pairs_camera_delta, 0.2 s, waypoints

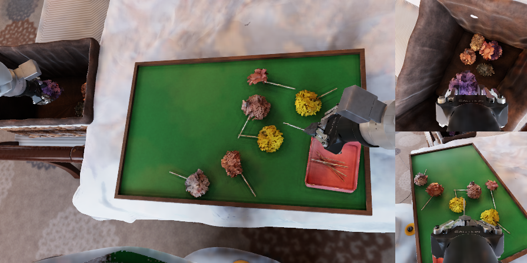R 227 -1 740, -29 4 96, 41 -90 16, 1. L -490 -127 1186, 12 3 99, 47 88 -9, 42. Camera 914, -28 -29 -91

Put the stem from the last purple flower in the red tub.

R: position x=+19 y=+13 z=+1 rotation rx=-0.6 ry=+1.3 rz=+0.3 grip=-1 | L: position x=+4 y=+6 z=+25 rotation rx=+0.0 ry=-0.3 rz=+0.0 grip=-42
